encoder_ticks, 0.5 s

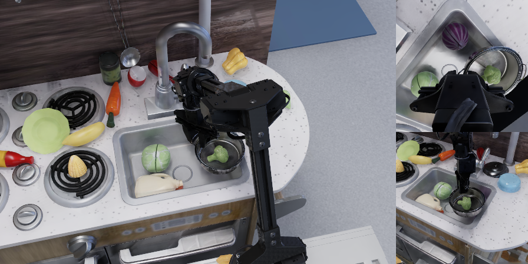R joints 8 26 12 -4 59 57, 331 41 38, -12 -9 -99, -71 -69 15, 18. Camera -253 166 862, 58 -12 -80, -21 -98 0
2143,2342,2182,2008,2724,2694,18

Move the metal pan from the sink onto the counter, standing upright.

1988,2272,2187,1997,2774,2586,0
